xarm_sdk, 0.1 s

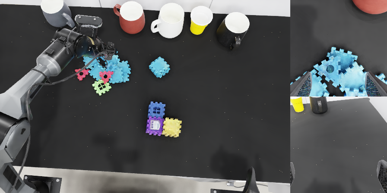R 97 -330 201, 89 -13 -44, -15 -99 -2, 100. L 466 147 60, 39 -15 -91, -14 -98 11, 66. Camera 98 -28 798, 28 2 -96, 8 -100 0
right.set_servo_cartesian([97.1, -330.0, 201.4, -177.9, -64.0, -10.4])
right.set_gripper_position(850)
left.set_servo_cartesian([466.4, 146.5, 60.0, 173.3, -23.8, -5.4])
left.set_gripper_position(559)

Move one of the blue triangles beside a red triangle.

right.set_servo_cartesian([97.1, -330.1, 201.4, -177.9, -64.0, -10.4])
left.set_servo_cartesian([463.9, 161.1, 61.2, 172.2, -22.3, -1.4])
left.set_gripper_position(568)
